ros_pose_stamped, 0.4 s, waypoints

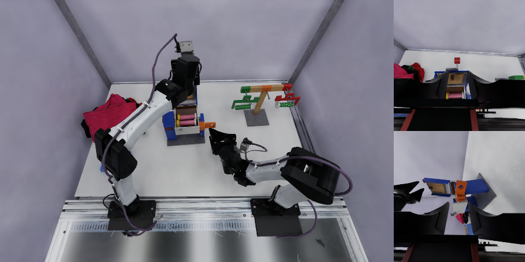R 293 -49 143, 97 13 -20, -19 -6 -98, 49. L 479 57 326, 95 2 -32, 3 -100 4, 49. Camera -114 14 860, 51 1 -86, -1 -100 -2
right_pose: {position: {x: 0.2926, y: -0.0485, z: 0.1432}, orientation: {x: -0.591, y: 0.499, z: -0.426, w: 0.470}}
right_gripper: {position: 0.0495}
left_pose: {position: {x: 0.4788, y: 0.0570, z: 0.3255}, orientation: {x: 0.811, y: 0.023, z: 0.585, w: 0.005}}
left_gripper: {position: 0.0487}

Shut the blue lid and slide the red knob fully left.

right_pose: {position: {x: 0.3198, y: -0.0541, z: 0.1316}, orientation: {x: -0.558, y: 0.527, z: -0.436, w: 0.470}}
right_gripper: {position: 0.0492}
left_pose: {position: {x: 0.5015, y: 0.0601, z: 0.3164}, orientation: {x: 0.807, y: 0.028, z: 0.590, w: -0.017}}
left_gripper: {position: 0.0480}
